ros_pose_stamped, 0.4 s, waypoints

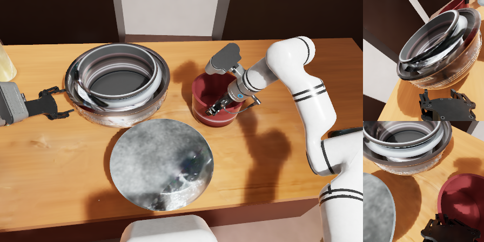R 506 -135 106, 31 30 -90, 74 -67 3, 14. L 567 315 78, 69 -56 -47, -70 -33 -63, 62. Camera 17 18 686, 61 -8 -79, -5 -100 6
right_pose: {position: {x: 0.5056, y: -0.1346, z: 0.1056}, orientation: {x: -0.891, y: -0.396, z: -0.209, w: 0.078}}
right_gripper: {position: 0.0144}
left_pose: {position: {x: 0.5668, y: 0.3155, z: 0.0775}, orientation: {x: -0.633, y: 0.576, z: -0.516, w: 0.028}}
left_gripper: {position: 0.0620}

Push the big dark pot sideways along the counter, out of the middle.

right_pose: {position: {x: 0.4310, y: -0.1607, z: 0.1056}, orientation: {x: -0.900, y: -0.400, z: -0.162, w: 0.061}}
right_gripper: {position: 0.0128}
left_pose: {position: {x: 0.5866, y: 0.2852, z: 0.0756}, orientation: {x: -0.616, y: 0.597, z: -0.513, w: 0.049}}
